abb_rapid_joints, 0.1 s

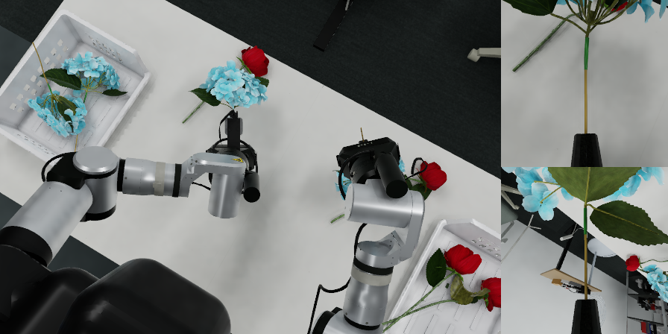R joints -56 -30 6 -87 -34 76 67, 563 -165 297, 57 24 -79, -65 72 -25, 0. L joints -64 24 -62 -75 17 81 -9, 438 104 112, 44 26 -86, 51 -86 0, 1. Camera 231 -73 1244, 17 10 -98, 51 -86 0
T_ROB_R: MoveAbsJ [-55.6,-29.5,5.8,-86.5,-33.5,76.3,67.0], vmax, fine, tool0;
T_ROB_R: g_MoveTo 0.0;
T_ROB_L: MoveAbsJ [-64.3,24.1,-62.4,-74.7,17.4,80.7,-9.3], vmax, fine, tool0;
T_ROB_L: g_MoveTo 1.0;

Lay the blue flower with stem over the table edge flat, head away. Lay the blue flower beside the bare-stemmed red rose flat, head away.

T_ROB_R: MoveAbsJ [-55.6,-29.5,5.9,-86.6,-33.4,76.3,67.1], vmax, fine, tool0;
T_ROB_L: MoveAbsJ [-64.3,24.1,-62.4,-74.7,17.4,80.8,-9.3], vmax, fine, tool0;
T_ROB_L: g_MoveTo 0.0;
